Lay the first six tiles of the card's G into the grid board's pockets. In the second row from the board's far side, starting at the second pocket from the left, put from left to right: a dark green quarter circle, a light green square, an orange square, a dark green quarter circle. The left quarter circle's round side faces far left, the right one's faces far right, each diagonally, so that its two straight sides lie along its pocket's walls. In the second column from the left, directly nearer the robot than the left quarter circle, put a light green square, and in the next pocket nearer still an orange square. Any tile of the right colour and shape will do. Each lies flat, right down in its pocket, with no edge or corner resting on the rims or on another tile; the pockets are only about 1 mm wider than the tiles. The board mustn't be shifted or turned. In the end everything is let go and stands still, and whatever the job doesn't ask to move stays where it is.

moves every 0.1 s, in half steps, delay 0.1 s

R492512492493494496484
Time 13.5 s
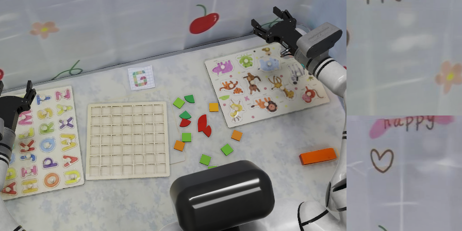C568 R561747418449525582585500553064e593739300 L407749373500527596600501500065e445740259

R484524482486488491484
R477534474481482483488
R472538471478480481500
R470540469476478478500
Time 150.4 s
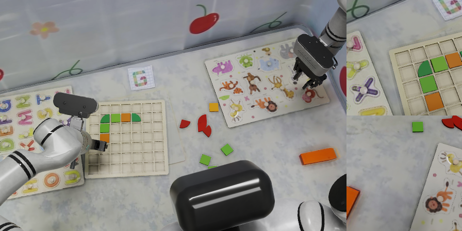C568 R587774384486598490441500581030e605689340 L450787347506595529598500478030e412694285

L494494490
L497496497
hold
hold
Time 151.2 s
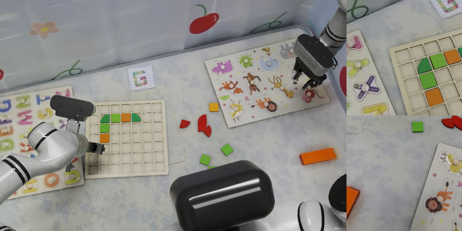C568 R587774384486598490441500581030e605689340 L449786346507595530597500476030e410693282

hold
hold
hold
hold
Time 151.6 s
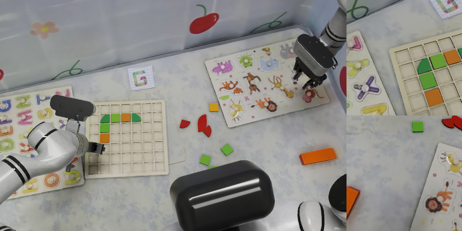C568 R587774384486598490441500581030e605689340 L449786346508595530597500476030e410693282

hold
hold
hold
hold
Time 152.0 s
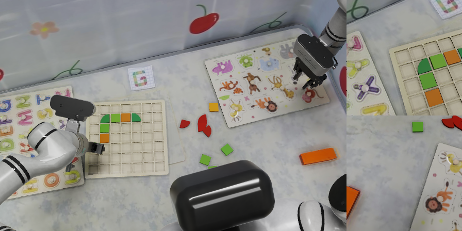C568 R587774384486598490441500581030e605689340 L449786346508595530597500476030e410693282

done
